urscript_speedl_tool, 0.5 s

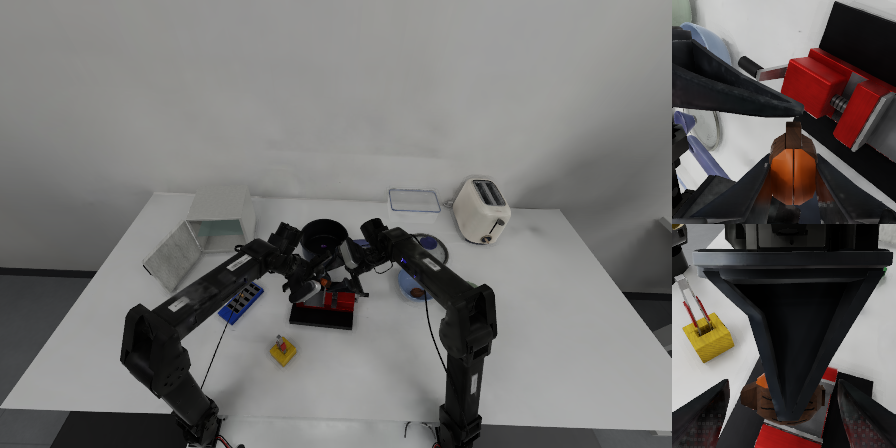R -1 670 407, -84 50 -22, -24 2 97, 62. L -9 672 410, 66 74 14, -72 67 -19, 23. Camera 824, 2 73 68, 100 -3 0

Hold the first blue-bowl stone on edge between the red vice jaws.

speedl(in_tool([-0.028, -0.014, -0.105, -0.08, -0.07, 0.07]), a=5) # right
rq_move(140) # right
speedl(in_tool([0.001, 0.000, 0.002, -0.01, 0.01, -0.01]), a=5) # left
rq_move(219) # left
